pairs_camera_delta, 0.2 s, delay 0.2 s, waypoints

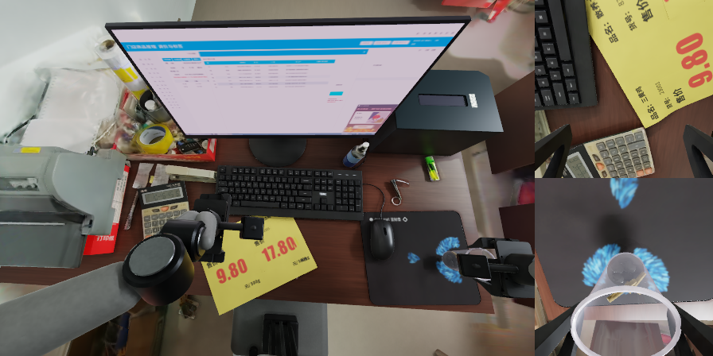R 493 201 500, 3 27 96, 6 -96 27, 67. L -113 119 496, 3 30 95, -6 95 -30, 89. Camera 650, -3 -27 -96

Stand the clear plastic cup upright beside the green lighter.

R: position x=+0 y=-10 z=-39 rotation rx=+0.4 ry=-0.1 rz=+0.5 grip=+1
